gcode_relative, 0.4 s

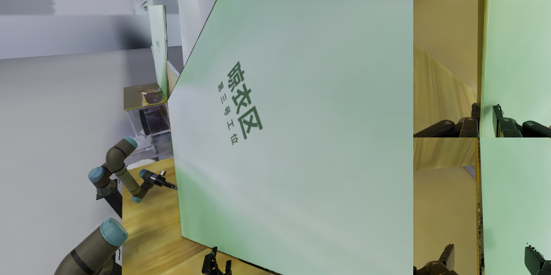R 639 -618 434, 61 73 -31, -45 64 62, 80. L 558 -58 171, 69 -72 -10, -31 -42 85, 18. Camera 509 -753 1195, 32 71 -62, 91 -41 0

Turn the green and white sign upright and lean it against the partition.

T1 G91 G1 X-34.1 Y58.8 Z-79.1 A4.0 B-6.9 C3.2 S80.4
T2 G91 G1 X0.0 Y0.0 Z0.0 A0.0 B0.0 C0.0 S0.3
